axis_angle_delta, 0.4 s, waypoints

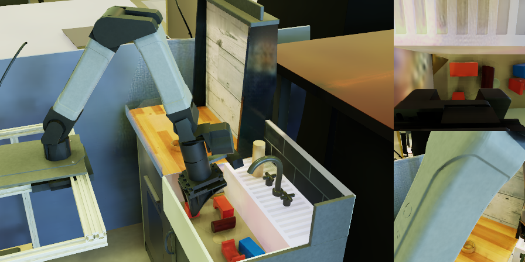R 285 -138 25, 22 -1 -97, -1 -100 1, 26. Camera -40 -1031 761, 31 82 -48, 93 -36 0

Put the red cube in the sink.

position: 0.1 -0.3 0.1; rotation: 0.58 -0.80 0.15 1.0; gripper: 0.0
